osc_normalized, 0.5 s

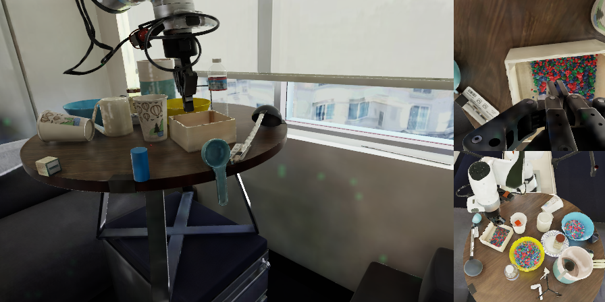R 537 -151 99, 3 -4 -100, 53 85 -2, 6. Camera 55 -603 234, 76 54 -36, 57 -82 -3

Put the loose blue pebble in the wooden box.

[0.117, -0.025, -0.223, 0.016, 0.008, -0.038, 1.00]
